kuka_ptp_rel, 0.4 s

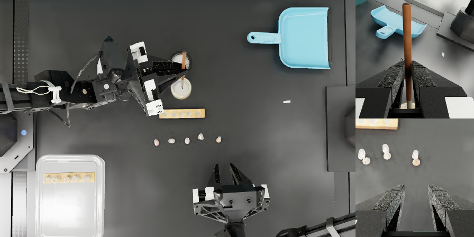R joints 34 26 8 -39 87 133, -90 -98 70, 73 4 -68, 6 -100 0, 27. L joints 15 17 47 0 -59 -19, 126 -4 117, 26 -96 -8, -91 -27 32, 4. Camera 1 -4 778, 3 1 -100, -1 -100 -1

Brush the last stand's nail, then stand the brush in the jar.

R: GRIP(26.7)
L: PTP_REL {A1 -0.23, A2 2.53, A3 0.08, A4 -0.24, A5 -2.63, A6 0.07}
L: GRIP(0.0)
